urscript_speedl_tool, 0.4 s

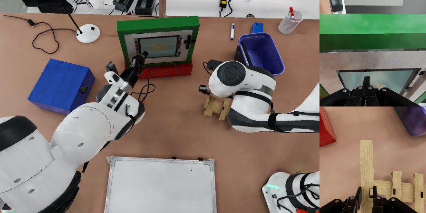R 238 778 376, 14 95 29, 96 -6 -27, 24. L -60 742 559, 49 -5 87, -2 -100 -4, 1. Camera 927, 1 93 38, 100 -1 0

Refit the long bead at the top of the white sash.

speedl(in_tool([0.043, -0.054, -0.139, -0.17, 0.46, -0.51]), a=5) # right
rq_move(255) # right
speedl(in_tool([0.000, 0.000, 0.000, 0.00, 0.00, 0.00]), a=5) # left
rq_move(255) # left
